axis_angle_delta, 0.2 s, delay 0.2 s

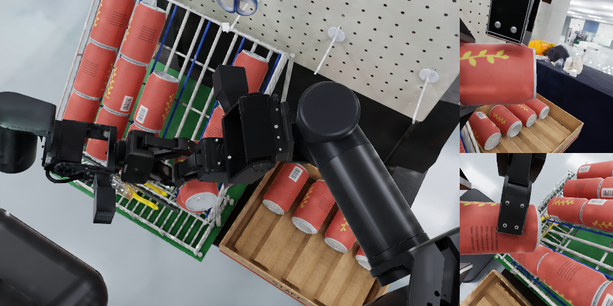R 368 11 343, -17 34 -92, 57 -73 -38, 77. L 395 50 306, 47 -82 -33, -40 13 -91, 64. Camera 140 -177 1111, 35 21 -91, 51 -86 0

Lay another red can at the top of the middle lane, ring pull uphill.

right position: 2.9 -7.8 1.1; rotation: -0.40 -0.42 -0.82 8.9; gripper: 7.8
left position: 2.3 3.3 1.3; rotation: -0.59 0.57 0.57 23.0; gripper: 2.3
